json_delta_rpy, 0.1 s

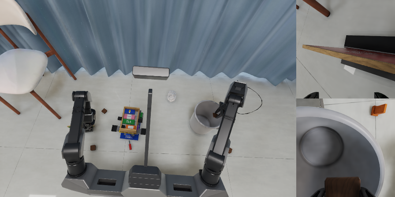R 337 -489 286, -18 30 -94, -97 10 22, 36. L 217 501 122, -9 60 -80, 37 -72 -59, 64. Camera -122 -13 1284, 49 1 -87, 6 -100 2

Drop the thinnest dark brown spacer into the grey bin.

{"right": {"position": {"x": -0.4, "y": -1.5, "z": 0.9}, "rotation": {"roll": -0.2, "pitch": 0.3, "yaw": -0.2}, "grip": 0.00}, "left": {"position": {"x": -3.5, "y": -0.4, "z": -3.2}, "rotation": {"roll": 1.2, "pitch": -2.1, "yaw": 3.4}, "grip": 0.69}}
